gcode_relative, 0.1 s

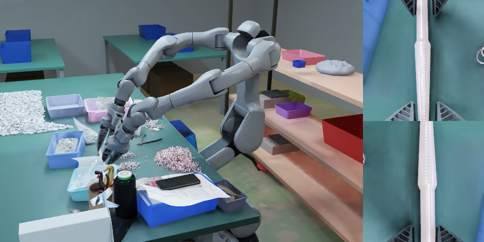R 722 -114 26, 42 6 -91, 91 -1 42, 23. L 726 32 24, 36 -47 -81, -91 3 -42, 21. Camera 962 1686 821, -32 -88 -34, -94 34 0

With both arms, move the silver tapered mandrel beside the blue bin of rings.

T1 G91 G1 X-5.6 Y-1.1 Z11.1 A-0.2 B0.2 C0.1 S31.2
T2 G91 G1 X-5.7 Y5.3 Z10.2 A-0.2 B0.1 C0.2 S30.6
